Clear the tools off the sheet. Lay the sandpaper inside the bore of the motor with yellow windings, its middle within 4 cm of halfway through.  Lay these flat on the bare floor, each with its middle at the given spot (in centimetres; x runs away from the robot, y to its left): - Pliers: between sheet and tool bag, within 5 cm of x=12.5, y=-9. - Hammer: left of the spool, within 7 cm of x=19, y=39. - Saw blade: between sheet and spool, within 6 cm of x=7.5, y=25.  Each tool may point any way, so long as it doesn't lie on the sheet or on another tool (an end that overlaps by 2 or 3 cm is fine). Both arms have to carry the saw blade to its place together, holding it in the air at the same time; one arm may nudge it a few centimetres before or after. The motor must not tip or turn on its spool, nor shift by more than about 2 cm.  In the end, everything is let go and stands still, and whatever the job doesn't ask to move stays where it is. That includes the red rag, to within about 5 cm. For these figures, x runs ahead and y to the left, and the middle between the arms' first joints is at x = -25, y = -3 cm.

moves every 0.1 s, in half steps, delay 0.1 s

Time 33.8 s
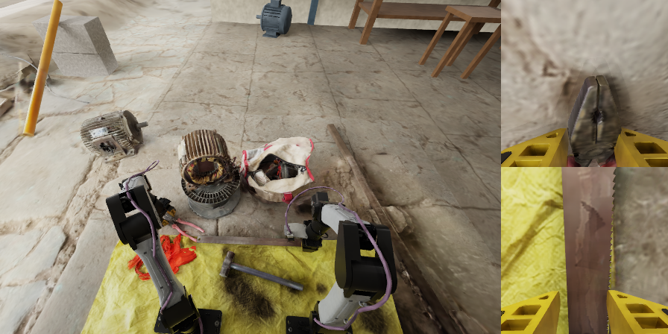C548 R553706333483599500504501600031 L416712362531595500549485586028

R502518500500502498494 L508526501500502498492
R504518500 L508526501500502498492
R502518500 L508526501500502498492
R502518500 L506526502
R504518502 L506526502
R504516502 L506526502
R504516502 L506526502
R504516502 L506524502
R500500500500500500500 L500500500500500500490
hold
R500498500 L500498500
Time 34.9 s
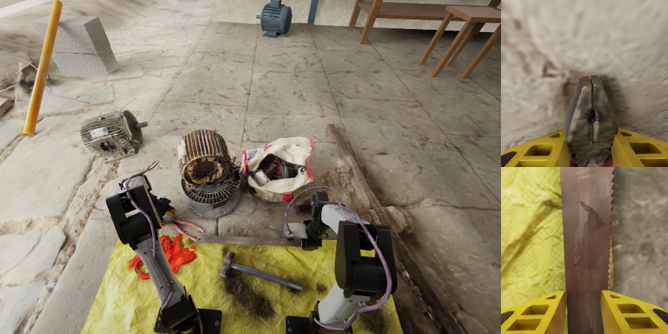C548 R553706333483598500504501600024 L416712362531595500549485586026

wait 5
R500494500
R500490500
R502488504500502498516
R502488506500502498516
R505488512502502498521
R505488522506502498513
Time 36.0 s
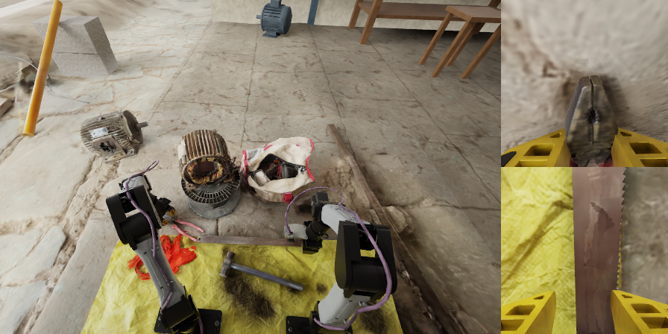C548 R553706332482598497504504600045 L416712362531595500549485586026

R506488524508502497507
R505490522506502498500
R505492520506502498500
R505492520506502498500
R505492518506502498500
